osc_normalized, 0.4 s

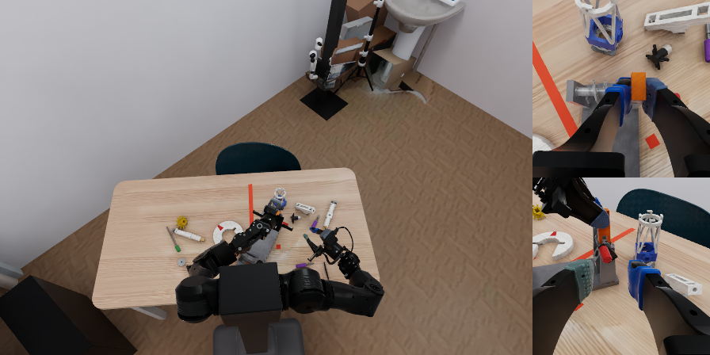R 256 -224 175, 74 65 -18, 66 -75 0, 30. L 348 -112 154, 58 -36 -73, -52 -85 1, 10. Camera -162 -38 1334, 50 -3 -86, -8 -100 -1

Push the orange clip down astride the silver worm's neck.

[0.000, 0.000, 0.000, 0.000, 0.000, 0.000, 0.36, 0.028, -0.006, -0.013, 0.026, 0.001, -0.004, 1.00]
